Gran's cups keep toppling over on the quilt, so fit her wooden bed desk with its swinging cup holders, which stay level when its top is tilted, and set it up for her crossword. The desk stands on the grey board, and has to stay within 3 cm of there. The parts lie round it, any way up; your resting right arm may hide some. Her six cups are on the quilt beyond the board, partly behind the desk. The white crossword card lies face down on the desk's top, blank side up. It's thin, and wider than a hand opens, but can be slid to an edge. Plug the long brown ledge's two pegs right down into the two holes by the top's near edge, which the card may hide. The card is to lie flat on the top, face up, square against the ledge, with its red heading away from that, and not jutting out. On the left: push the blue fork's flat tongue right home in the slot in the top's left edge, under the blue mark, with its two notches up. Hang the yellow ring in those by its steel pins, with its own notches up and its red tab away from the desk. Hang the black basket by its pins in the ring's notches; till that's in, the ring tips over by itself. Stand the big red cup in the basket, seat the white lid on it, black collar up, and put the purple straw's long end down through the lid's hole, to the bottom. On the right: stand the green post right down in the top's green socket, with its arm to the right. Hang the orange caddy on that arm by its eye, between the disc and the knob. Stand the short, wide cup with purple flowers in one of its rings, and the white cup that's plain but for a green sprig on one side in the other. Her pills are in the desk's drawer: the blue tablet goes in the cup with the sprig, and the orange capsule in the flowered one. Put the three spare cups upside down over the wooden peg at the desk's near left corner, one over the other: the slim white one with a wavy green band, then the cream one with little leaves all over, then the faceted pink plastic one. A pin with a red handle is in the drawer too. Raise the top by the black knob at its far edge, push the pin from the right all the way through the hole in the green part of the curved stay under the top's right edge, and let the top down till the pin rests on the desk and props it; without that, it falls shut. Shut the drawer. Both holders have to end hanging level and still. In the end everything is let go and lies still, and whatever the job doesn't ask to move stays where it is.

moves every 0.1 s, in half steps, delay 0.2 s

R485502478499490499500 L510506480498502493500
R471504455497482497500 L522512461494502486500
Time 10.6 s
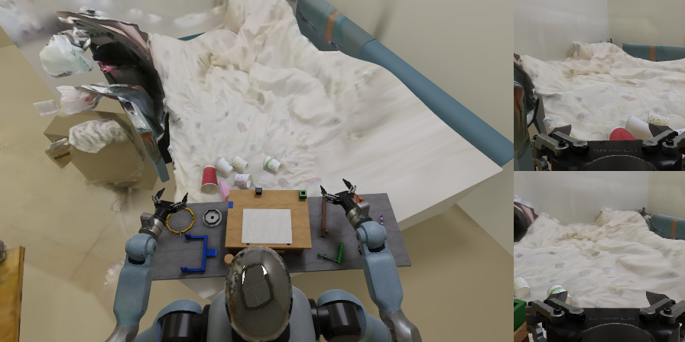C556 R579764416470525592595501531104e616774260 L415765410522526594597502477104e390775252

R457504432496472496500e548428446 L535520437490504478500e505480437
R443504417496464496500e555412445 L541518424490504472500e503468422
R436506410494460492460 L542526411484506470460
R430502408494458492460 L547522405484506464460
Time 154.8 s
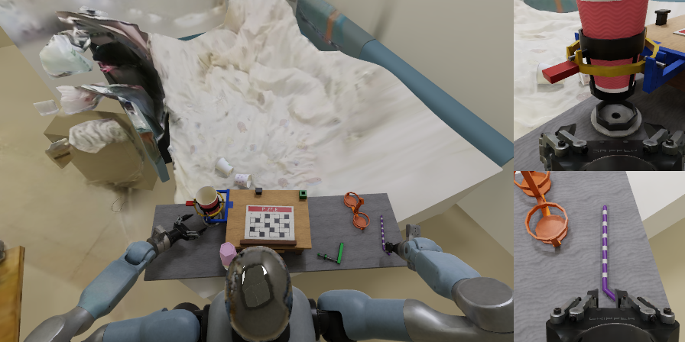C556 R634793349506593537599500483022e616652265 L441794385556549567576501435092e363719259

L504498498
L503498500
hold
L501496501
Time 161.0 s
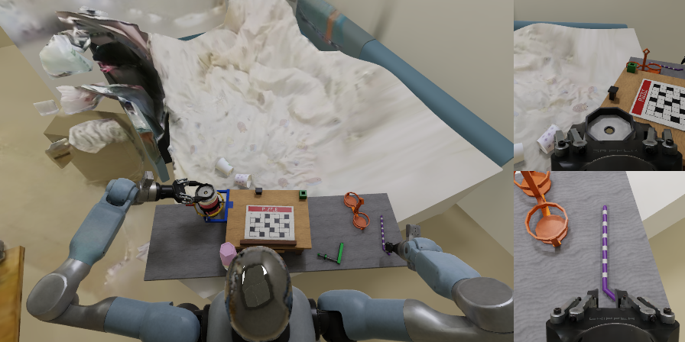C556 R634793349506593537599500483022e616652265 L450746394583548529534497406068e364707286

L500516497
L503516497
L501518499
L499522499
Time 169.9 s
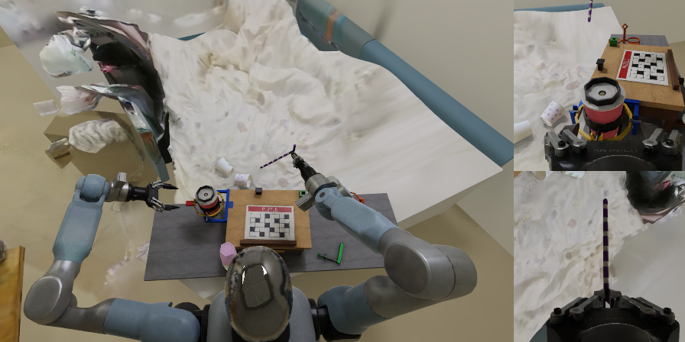C556 R529713417468532589434425503007e580631285 L426747387581557517520501402084e364706285

R385474496517470472493 L503498503
R385478491518470471493e477498525
R387478488518470471493e493502529
R386482481517468475493
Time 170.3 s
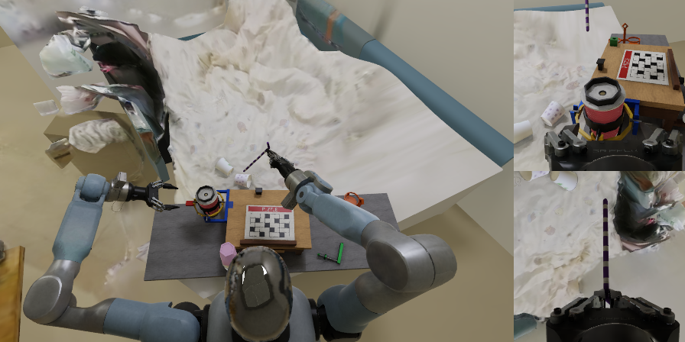C556 R503707416454530584421444476007e572629289 L426747387581557517520501402084e364705285

R385484478518468473493
R386492471518468471493e477500525
R386494468518468471493e490504529
R389498462517468475493
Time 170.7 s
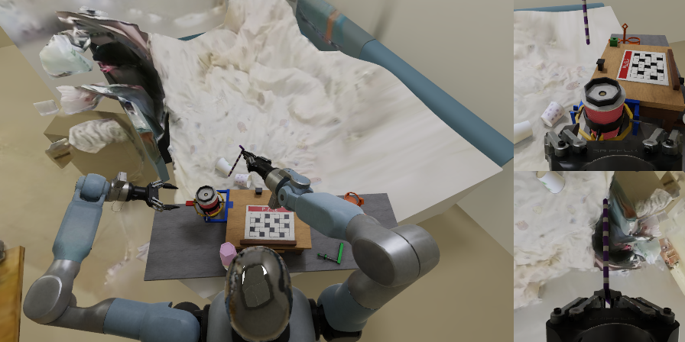C556 R482705411443530577419463454007e566629293 L426747387581557517520501402084e364705285

R391502456518468471493
R398508452518468471493e477502520
R404504451518468473493e494506527
R424508456512476481493 Le501488496
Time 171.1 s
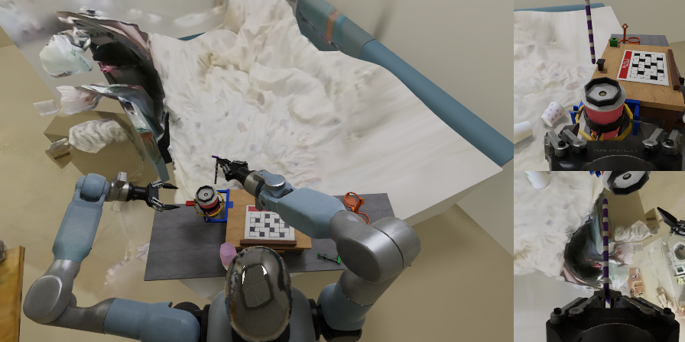C556 R460706402433534567427488433007e560629296 L426747387581557517520501402084e364705285

R440508462512480484493 Le501488496
R469504480507490490493e504504517
R490498496e520506520
R497496503
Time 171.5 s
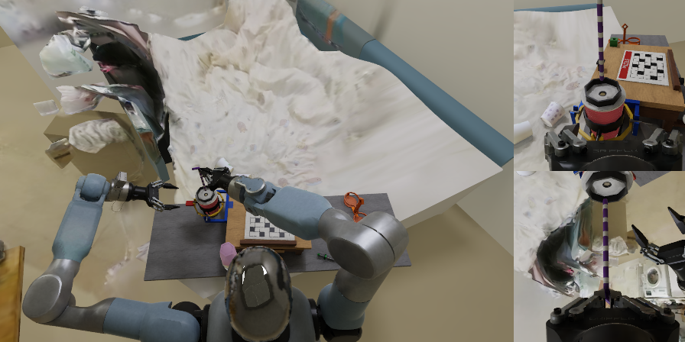C556 R448708394429537560436502423007e558629298 L426747387581557517520501402084e364704285

hold
hold
hold
R501512501
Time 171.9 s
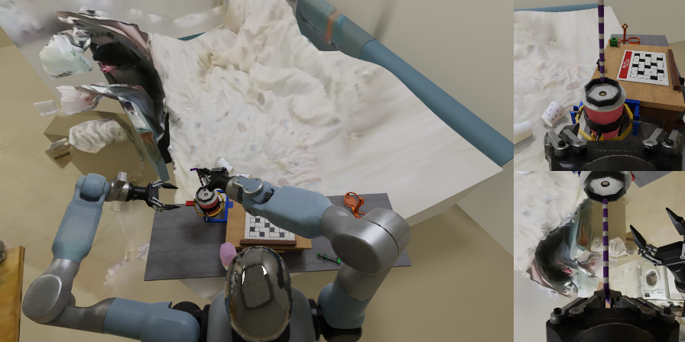C556 R448708395429537560436501423007e560630301 L426747387581557517520501402084e364703285

R501526501499500501493
R503540500e526520552
R503546500e535526563
R498556496
R497568495
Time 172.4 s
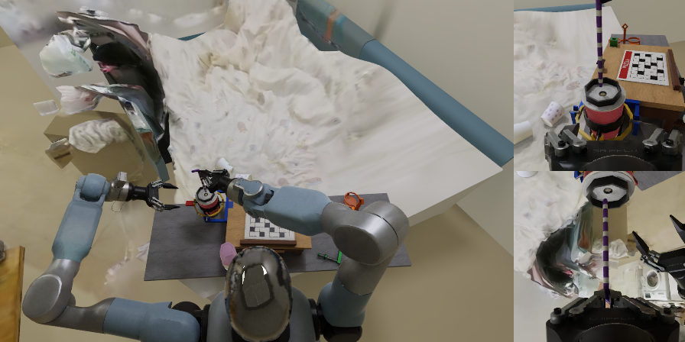C556 R448714395429537560436501423007e561632307 L426747387581557517520501402084e364703285

R501578496e502532566
R508600491494500495493e511542577
R508606485490498496493
R512618478488498492493
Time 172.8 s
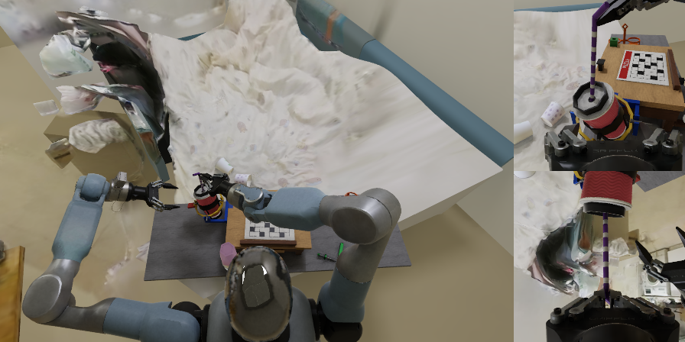C556 R447719398427531562436502423007e562637318 L426747387581557517520501402084e364703285

R520618478488500487493e503538556
R524624476485500484493e512546562
R521630468482498484493
R501546490
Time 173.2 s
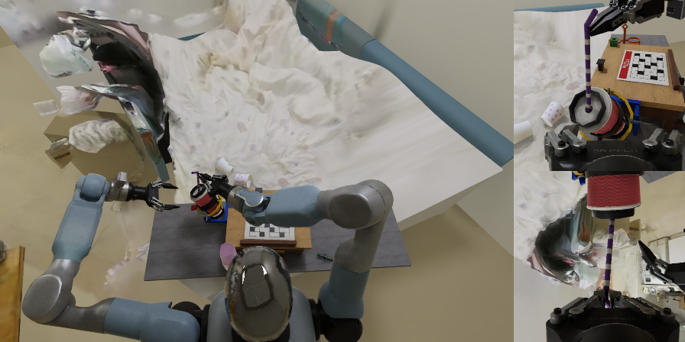C556 R448737395428536559436500423000e563644328 L426747387581557517520501402084e364703285

R500526500e519534536
R503524500e533542541
R500500500500500500500
R500500500
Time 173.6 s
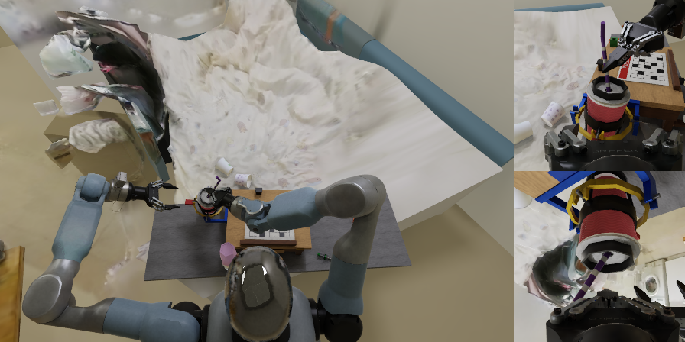C556 R448742395428537559436501423000e564649334 L426747387581557517520501402084e364703285

hold
R503504503
hold
hold
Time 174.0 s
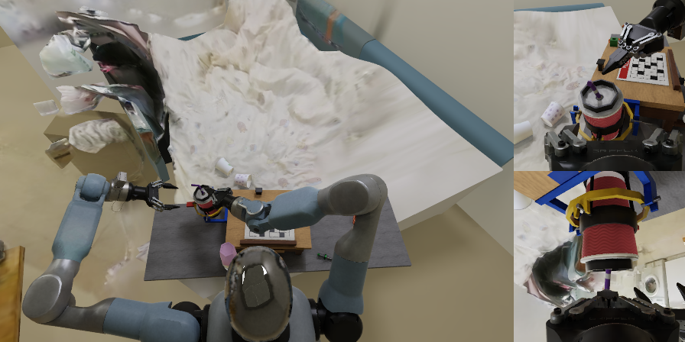C556 R448742395428537559437502422000e566651336 L426747387581557517520501402084e364703285

hold
hold
hold
hold
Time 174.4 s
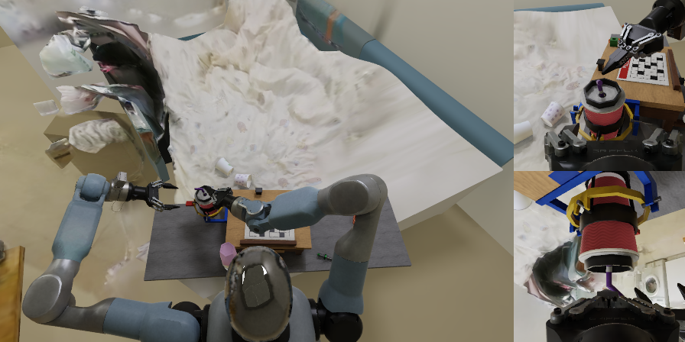C556 R448742395428537559437502423000e567651336 L426747387581557517520501402084e364703285

R512494489
R524488479
R532484473e560508492 L516482501510506504500
R534484471e566514495 L531464501517512508500
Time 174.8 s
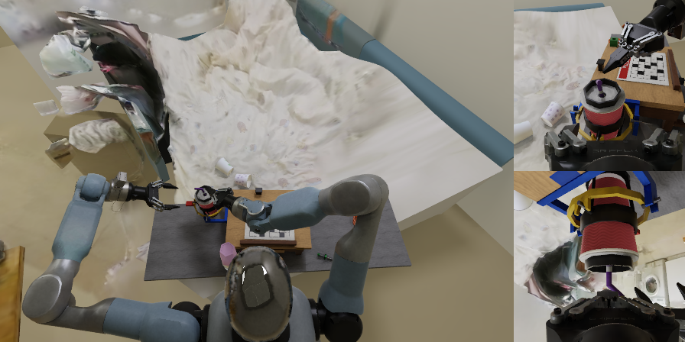C556 R451740393428536560437502423000e571651335 L426746387580557517519502402084e364703285

R542500471490504496500 L559444500529518513460
R551512470482506490500 L578440497538524515460
R572514471476510484500 L599450489543528517461
R589516467473512482500 L607464488545528519481
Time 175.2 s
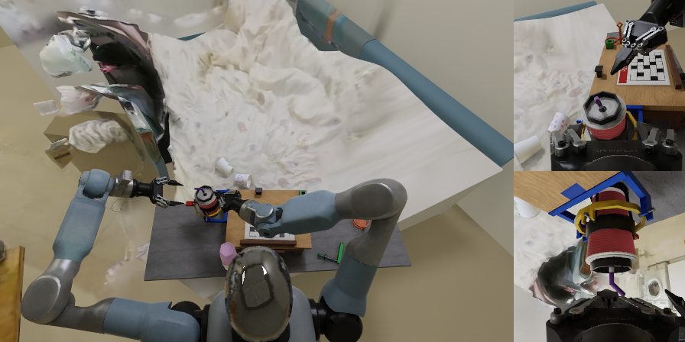C556 R460741389432543559434499425000e581651330 L435738388578560519508521403055e364702285

R599516465472514483532 L617480484543528517492
R604518464471518482532 L618492482542528516500
R607518464471520482526 L616508478540526515500
R607514467472520483508 L616514478540524515500e503502521
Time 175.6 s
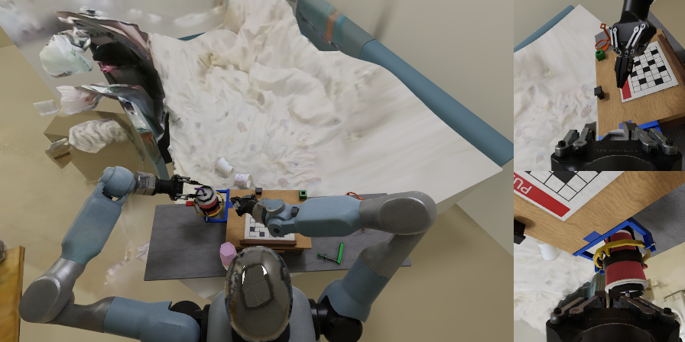C556 R480746383445564555425493434024e594649319 L456734387574562525487550414037e365700286

R609516468471522485500 L616520475538524515500e506502529
R609516468472522486500 L618522474536524514500
R607516470474524487500 L615524477536522514500
R607518470474524487500 L615526477537522512500
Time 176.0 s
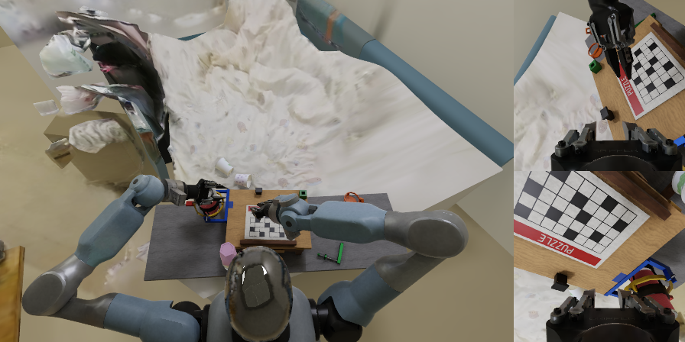C556 R502750376462580546415490448031e604649307 L478737385572561533470570435037e367698292

R607522470475524489500 L615526477537524512500
R608524473477526490500 L614524478536524514500
R608528473475528491500 L608518481536522514500e537488582
R606530474475528491500 L604512483535522512500e541492583
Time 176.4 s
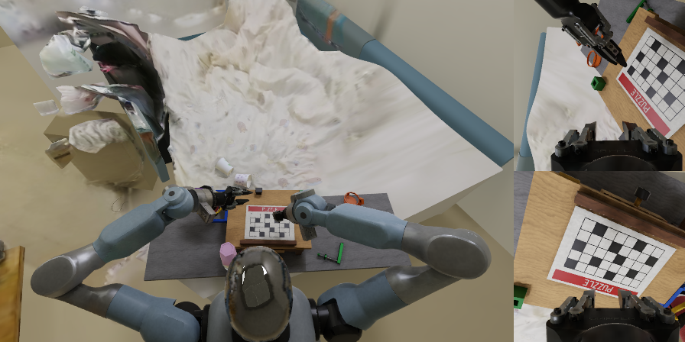C556 R527756369478591534405489469031e613651296 L503741383572557540453582467037e372693305

R605532476478528494500 L588504485529518510500
R603536474480528495500 L570502488525516509500
R602542473480528495500 L538500494513508504500
R601546475481528497500 L512502495
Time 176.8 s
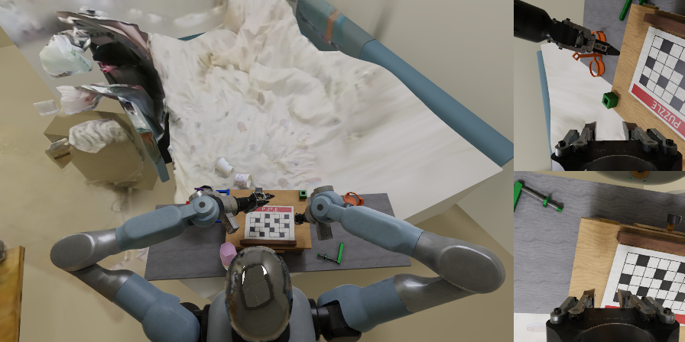C556 R549763364489597523401491490031e618656289 L519741381573554543445583489037e378690316

R596550476482528500500
R595554475482526500500
R595560478483526501500
R592564478486528501500
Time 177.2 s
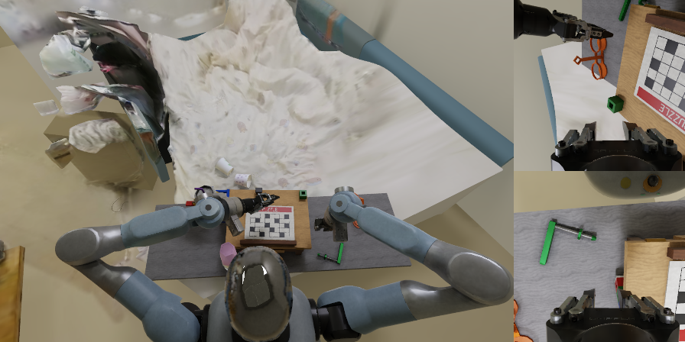C556 R569774359493599512401492511031e625662284 L519742381573554543445583490037e380690318

R585564480487526502500
R578564482489524503500e529546486
R562554485492520503500e523538489
R549546487493516502500
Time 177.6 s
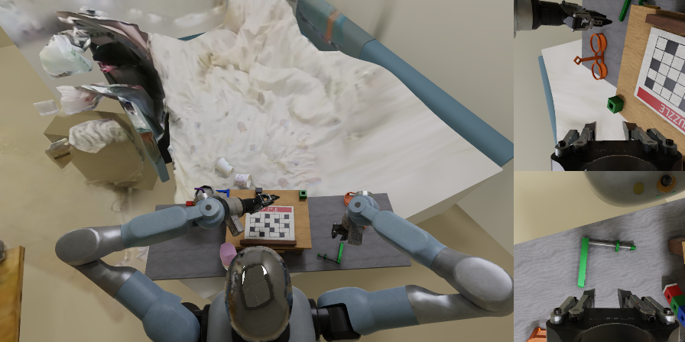C556 R586787355494600504404493528031e629669282 L520742381573554543445583490037e380690318

R525522496496508502500
R508506500
hold
hold
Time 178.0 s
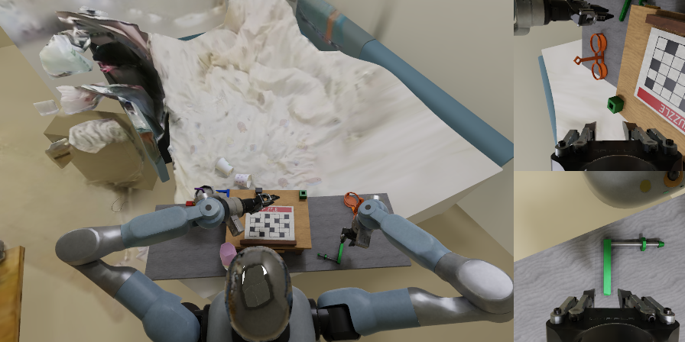C556 R591792353494600502406493533031e632673281 L520742381573554543445583490037e380690318

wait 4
R493520499
R487542499501500501500
R488552495
R491548495
